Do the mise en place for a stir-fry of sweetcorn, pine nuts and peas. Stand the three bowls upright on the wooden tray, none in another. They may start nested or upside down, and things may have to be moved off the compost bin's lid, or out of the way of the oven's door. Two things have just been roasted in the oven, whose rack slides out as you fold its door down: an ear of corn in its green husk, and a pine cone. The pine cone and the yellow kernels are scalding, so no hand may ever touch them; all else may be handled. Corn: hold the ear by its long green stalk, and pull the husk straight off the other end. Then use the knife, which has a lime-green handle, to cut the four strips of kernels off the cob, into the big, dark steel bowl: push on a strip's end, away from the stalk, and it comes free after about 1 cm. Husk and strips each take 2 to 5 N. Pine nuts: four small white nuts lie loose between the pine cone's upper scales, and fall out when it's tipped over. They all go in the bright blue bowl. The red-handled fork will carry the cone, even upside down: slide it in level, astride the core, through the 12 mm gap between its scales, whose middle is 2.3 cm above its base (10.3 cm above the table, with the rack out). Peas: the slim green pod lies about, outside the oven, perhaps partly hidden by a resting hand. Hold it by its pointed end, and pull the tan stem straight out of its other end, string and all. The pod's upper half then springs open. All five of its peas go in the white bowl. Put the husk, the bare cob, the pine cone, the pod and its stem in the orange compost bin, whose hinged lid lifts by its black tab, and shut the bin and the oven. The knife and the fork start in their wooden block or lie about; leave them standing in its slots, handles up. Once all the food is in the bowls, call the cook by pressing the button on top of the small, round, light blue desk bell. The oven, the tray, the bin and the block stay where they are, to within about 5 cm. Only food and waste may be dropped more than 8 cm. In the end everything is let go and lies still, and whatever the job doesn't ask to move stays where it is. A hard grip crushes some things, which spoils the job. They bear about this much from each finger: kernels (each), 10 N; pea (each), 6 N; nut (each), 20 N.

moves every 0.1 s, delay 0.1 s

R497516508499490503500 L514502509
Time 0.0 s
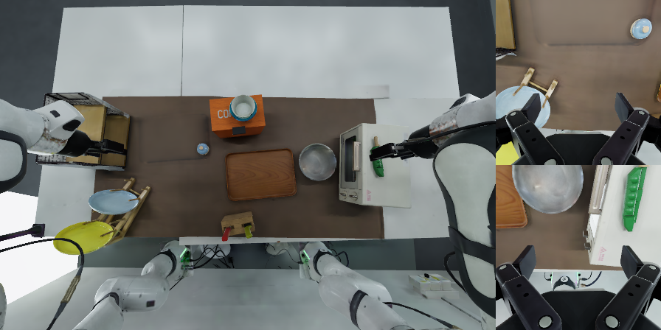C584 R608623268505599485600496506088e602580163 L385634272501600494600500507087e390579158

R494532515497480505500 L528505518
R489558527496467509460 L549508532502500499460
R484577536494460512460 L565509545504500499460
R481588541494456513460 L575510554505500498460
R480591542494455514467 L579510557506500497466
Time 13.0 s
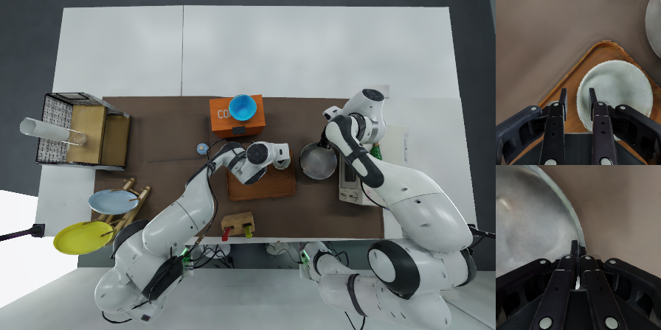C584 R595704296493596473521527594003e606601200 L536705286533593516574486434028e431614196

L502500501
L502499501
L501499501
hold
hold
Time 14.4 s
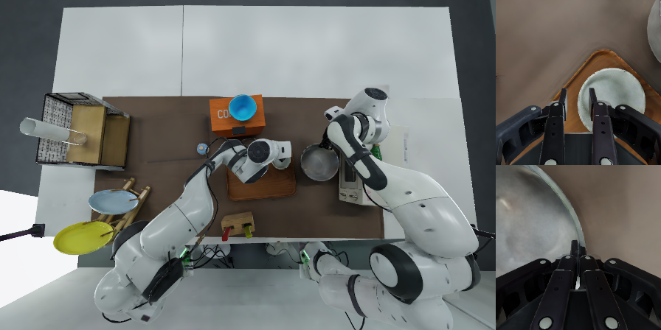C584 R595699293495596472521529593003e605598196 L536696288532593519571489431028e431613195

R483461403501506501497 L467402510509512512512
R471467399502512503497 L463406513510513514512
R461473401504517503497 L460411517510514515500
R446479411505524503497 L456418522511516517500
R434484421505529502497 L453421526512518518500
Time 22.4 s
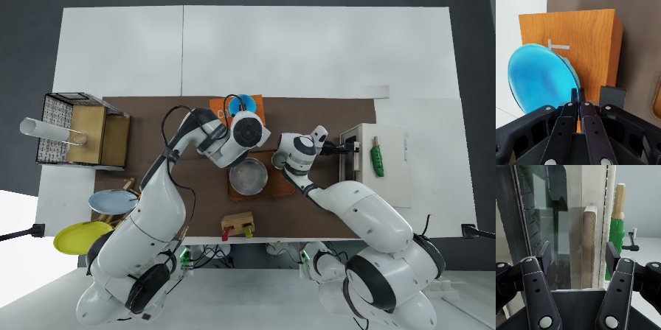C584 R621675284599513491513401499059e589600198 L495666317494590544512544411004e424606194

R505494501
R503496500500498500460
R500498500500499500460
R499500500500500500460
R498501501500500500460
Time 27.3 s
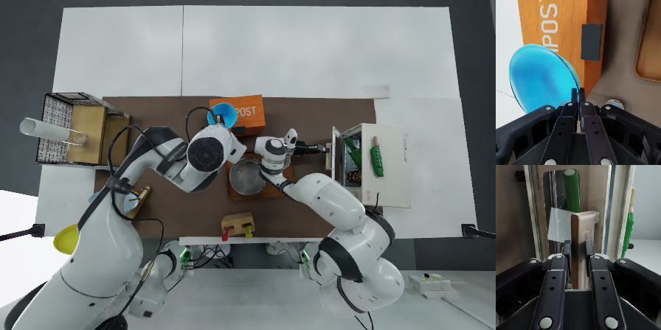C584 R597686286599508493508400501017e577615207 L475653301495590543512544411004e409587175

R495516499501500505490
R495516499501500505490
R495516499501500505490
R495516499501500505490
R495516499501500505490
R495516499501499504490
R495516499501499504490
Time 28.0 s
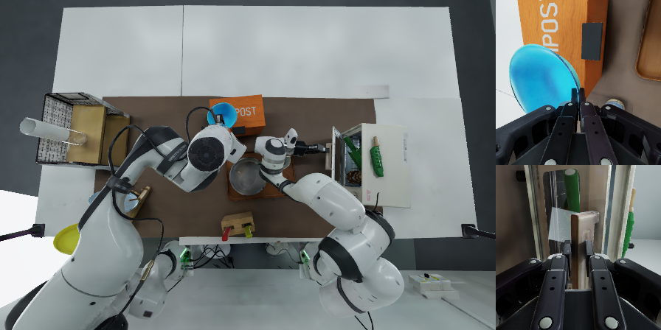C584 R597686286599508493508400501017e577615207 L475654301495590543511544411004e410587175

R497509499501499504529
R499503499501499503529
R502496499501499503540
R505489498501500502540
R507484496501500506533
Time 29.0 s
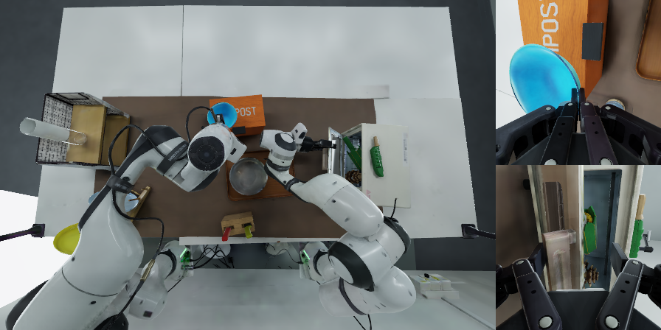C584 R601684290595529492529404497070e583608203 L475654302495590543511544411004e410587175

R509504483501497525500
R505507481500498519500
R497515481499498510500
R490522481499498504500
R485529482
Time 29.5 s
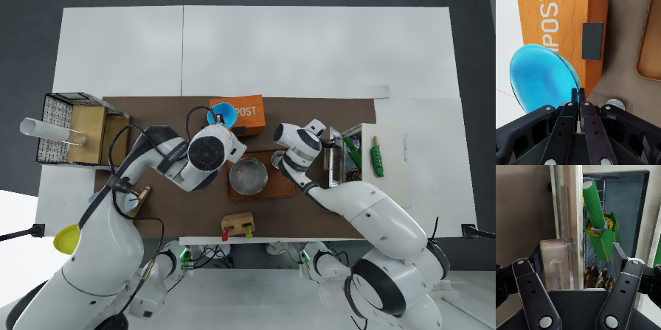C584 R605687290586550494550413496070e591600198 L475654302495590543512544411004e410587175

R483532484
R484534486500500502500
R487534488501500503500
R489533488501501505500
R491532488501501507500
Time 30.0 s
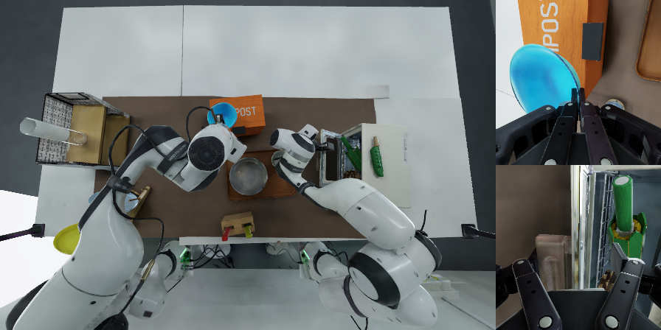C584 R601699289585553495552415498070e591602200 L475654302495590543512544411004e410587175

R490530487501501509500
R490528487502501511500
R483519487502502508500
R476510487502502505500
R470499487501501502500
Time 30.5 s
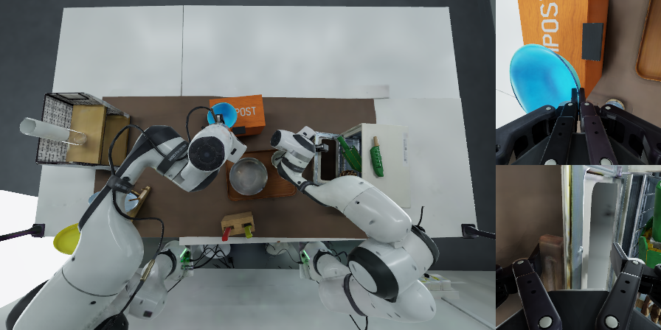C584 R599708289580560496560420498070e591604202 L475654301495590543512544411004e410587175

R465493488
R468472488501502501500
R473453488
R470449473504503510500
R466450457507502519500
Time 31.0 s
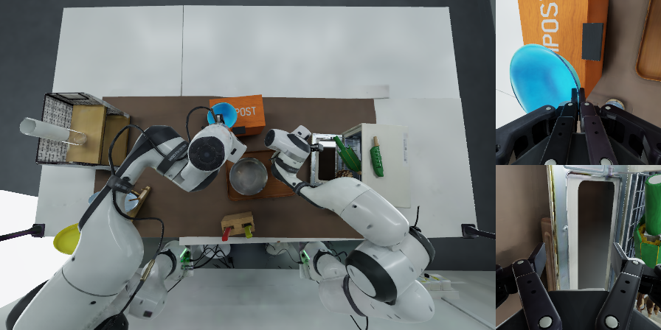C584 R589702289578563496562422496070e590602199 L475654301495590543512544411004e410587175

R461457436511501528475
R461463419514500533475
R464469406516501534475
R469473400517501532490
R473477399518502531500
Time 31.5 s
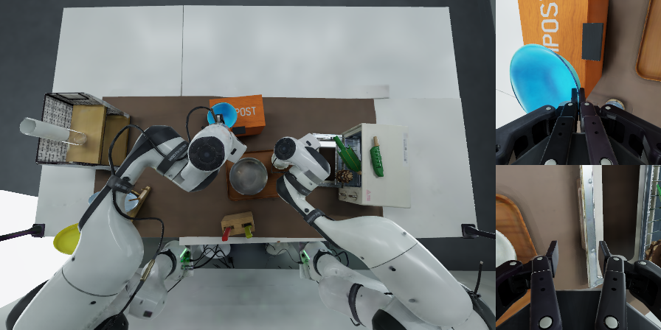C584 R569688274546589505588455485045e593585174 L475654301495590543512544411004e410587175

R475480402519503531500
R483484415517503527500
R489487428515503523500
R498493449510502515500
R502500466506502509500
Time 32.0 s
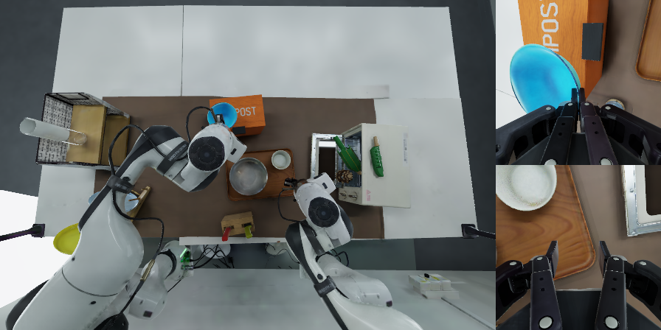C584 R557680248512597522597493478045e592579131 L475654301495590543512544411004e410587175

R505505479503501505500
R504507486501501504500
R503508487500501504500
R502507487500501503500
R502505488
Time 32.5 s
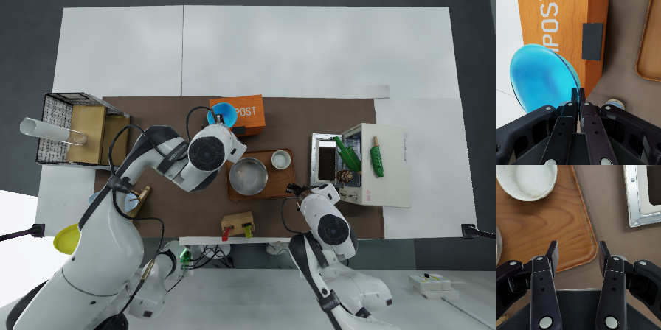C584 R557679244507597525597499477045e594580121 L475654301495590543512544411004e410587175

R502502490
R502499493
R501497496
R501498499
hold
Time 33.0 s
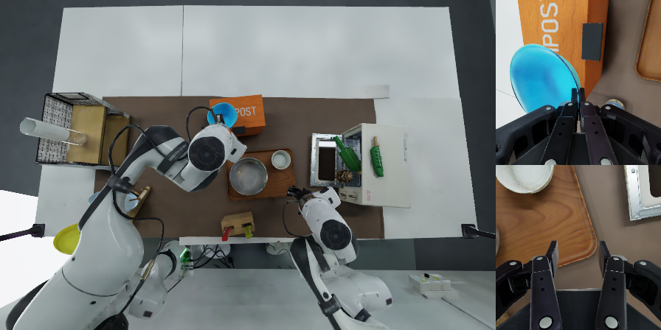C584 R558680241506596526597500476045e595581118 L475654301495590543512544411004e410587175

hold
R499501502
R499501502
R499501502
R499501502
R499501502
R499501502
R499501502
R499501502
R499501502
R499500502
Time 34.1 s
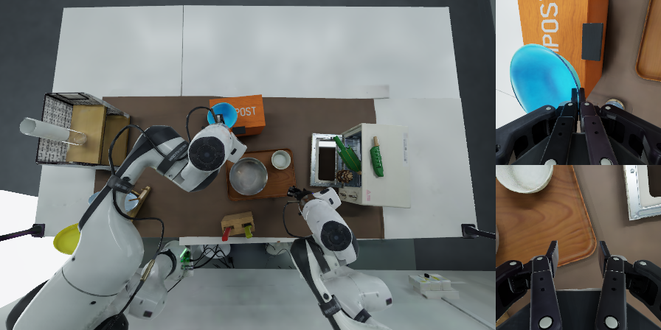C584 R558680241506596526597500476045e595581118 L475654301495590543512544411004e410587175

R499499502
R500499502
hold
hold
hold
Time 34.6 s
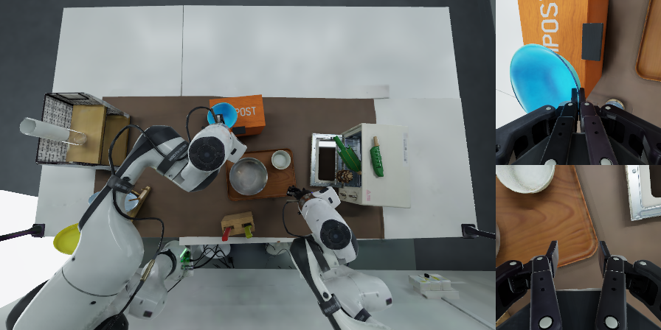C584 R557680241506596526597500477045e595581118 L475654301495590543512544411004e410587175

hold
R512486502502498500500 L512493488
R523473504504497499500 L524487476
R541455506508495498500 L542482459
R555440505511493497500 L554480447
R567435503514492496507 L561488440
R574435501515492496507 L562497438
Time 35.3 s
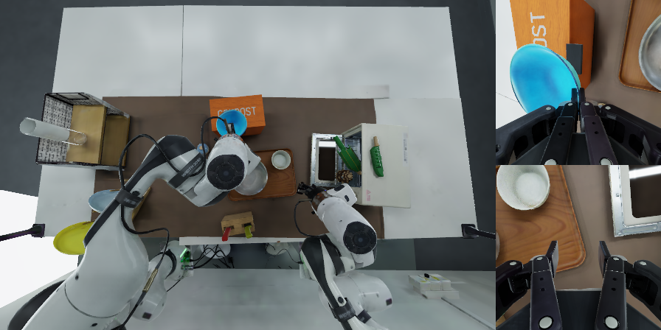C584 R569667247503594533599502484045e598583112 L490649287495590543512544411004e412586171

R579443500515492495507 L561511440
R582453500515492495500 L560521442
R584465500515492496500 L558532445
R585473503516491496500 L558542446
R586485505517490497500 L556551449
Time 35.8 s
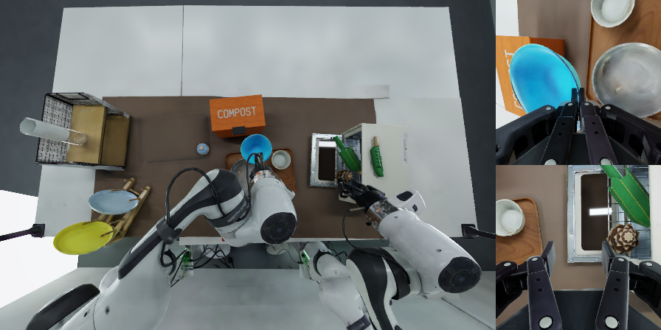C584 R597648251501588548600502493052e602589101 L512652266495590544512544411004e418587167

R585493506518489497500 L555556450
R580507505517489498500 L553561453
R574517505517490499500 L552564455
R555522504514491500500 L550568459
R537523505511492500500 L549571461
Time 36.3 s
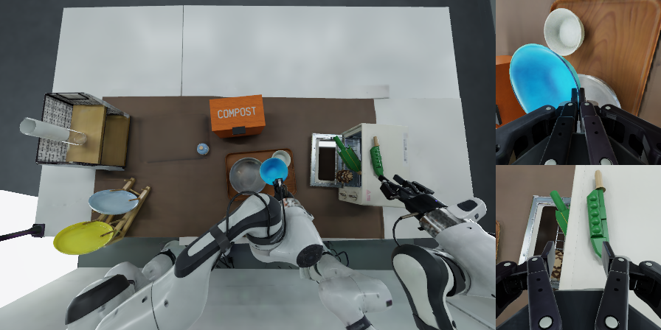C584 R633646255496576565600501505052e610591098 L531672245493589544512545411004e427592168

R513517505507493500500 L547570467
R498510505504495500500 L545567471
R490506504502497499500 L535558482
R488504503 L527549491
R489504502 L518532500
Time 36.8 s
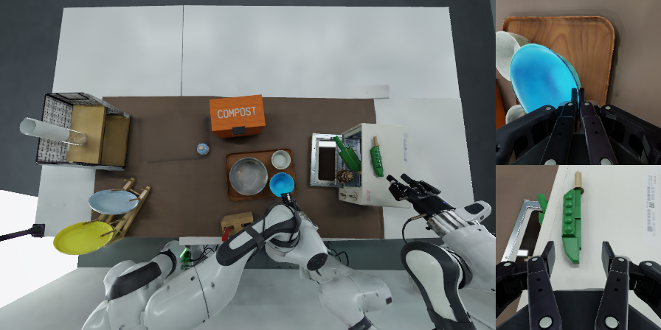C584 R641650256492571570599501510052e618592098 L544696231492589544511545411004e438600171

R490505502 L512517505
R490504501 L509512506
R493503500 L509513505
R496501500 L508518504
L508523503
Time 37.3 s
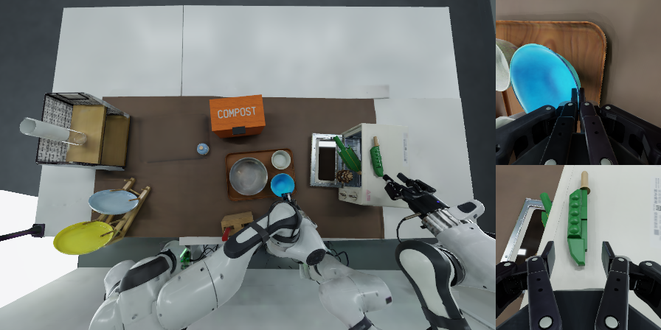C584 R639651256492571570599498512052e618592098 L545702231493590544512544411004e441603172

R500498499 L508521503
R501498499 L507516502
R501498499 L507510502
R500498499 L507506502
R500498499 L507505502500501498524
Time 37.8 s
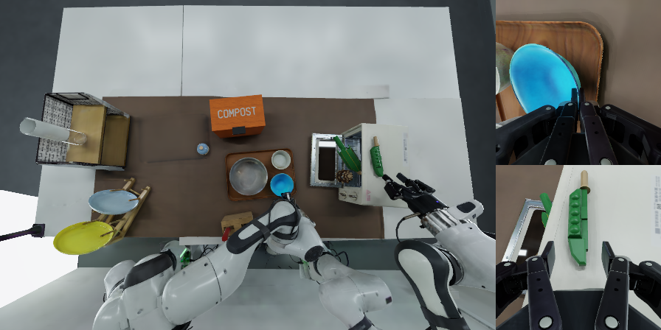C584 R639651256493571570599499511052e619593098 L546706231493590543512544411004e443605173

R499498499 L507505502500501498524
R499498499 L505505502500501499524
R499498499 L504505502500500499514
L503504501
L502502501
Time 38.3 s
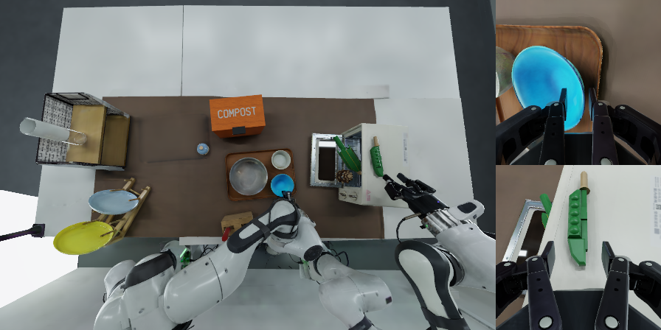C584 R639651256492570571599499511052e619593098 L547707232494590544512544411028e443605173

hold
hold
hold
hold
hold
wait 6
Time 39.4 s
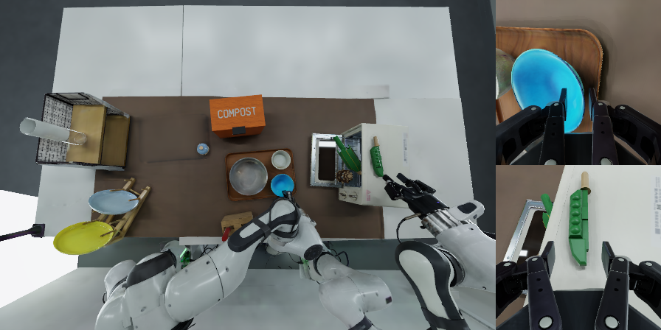C584 R639651256492570571599500511052e619593098 L548708232495590544512544411028e443605173

R500512505 L498482495
R499524510 L496465491501500501500
R499531514 L483447504507499503500
R501535518 L469434517512497504500
R504531518 L454435537517496506472
R507527516499500497500 L442443551519495506472
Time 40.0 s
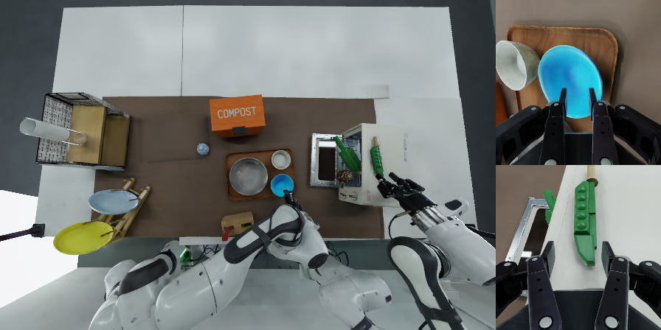C584 R636659258490570571599503511052e622592101 L545691237492585553513553416027e440601171

R509518513499500496500 L433458560520495506472
R509511509500500496500 L429470563520495506486
R509505507500500496500 L427480564520495506500
R509503506501500496500 L427487564520496506500
R509502506501500496500 L429496563520497505500
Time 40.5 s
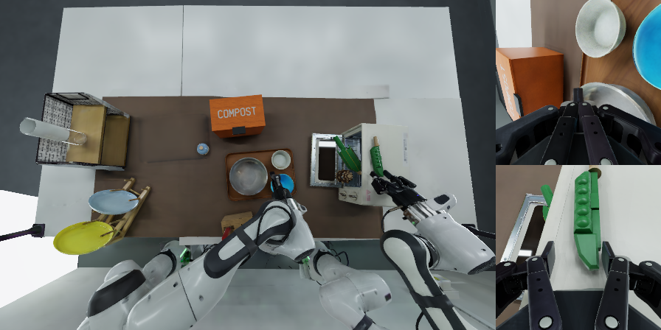C584 R636663260490571570599503511052e624590106 L525678262483567572513574434000e433595169

R509502506501500496500 L430503563520497505500
R508503505 L432513560519497504500
R507504504 L435521558519498504500
R505502503499501499460 L447525548515498503500
R504500502499501500460 L458528538511499503500
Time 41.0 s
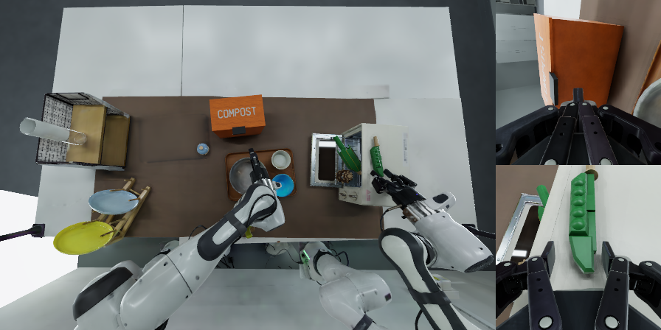C584 R637664261492570571599500512052e623589107 L501678288475541588511591460000e430595172

R503498501500501501460 L475522521505499502500
R501497500500500501463 L487514509
R500497500500500501472 L494507501
R499497499500500500472 L497502499
R499498499500500500472 L497502499
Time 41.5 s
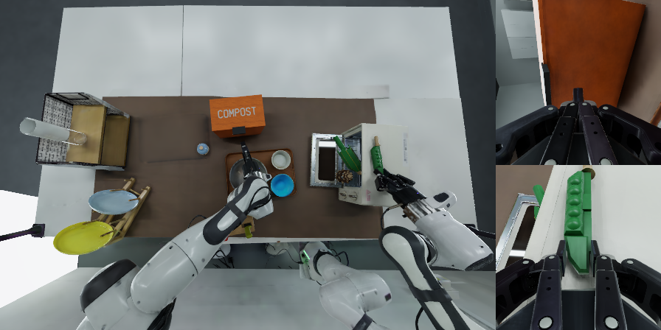C584 R639664262492570571599500511028e623588109 L493684295473534590509594468000e431597176

R498499499 L497502499
R498499499 L497502499
R499499499 L497502499
L497502499
L498502498
L499501498
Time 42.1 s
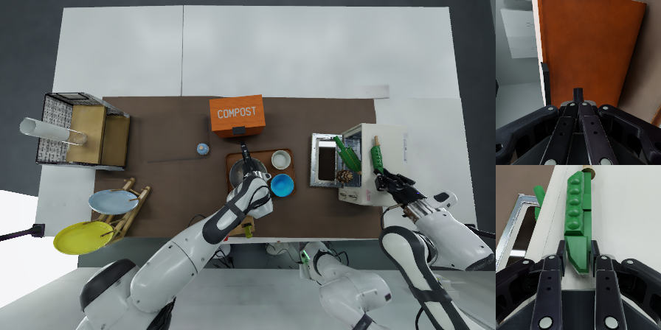C584 R638664262492570571599499511028e623588109 L492684296473534590510594467000e431597176

L499500498
L499499498
L499498499
L499498499
L499498499
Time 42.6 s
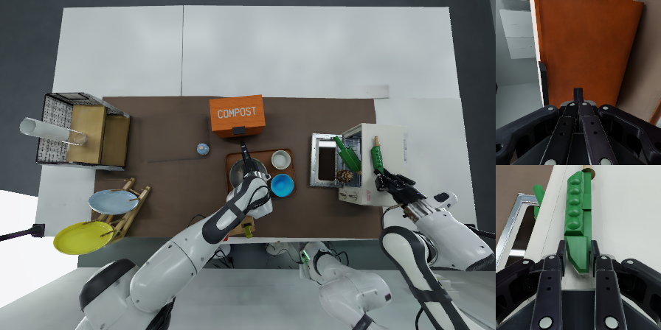C584 R638664261493571570599499511028e623588109 L492684295473534590510594467000e431597176

hold
hold
hold
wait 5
R499485499 L499500507
R499471499 L497500514
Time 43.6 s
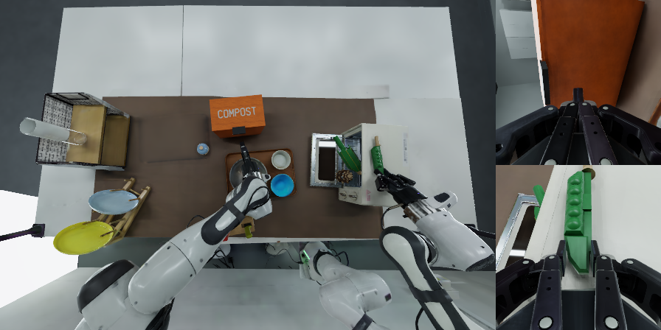C584 R638663261492571570599499511028e622588108 L492684295473534590510594467000e430597176

R500462499 L496500520
R501459499 L495500525
R501473499 L497500527
R501486499 L499501529
R501498500 L501495525
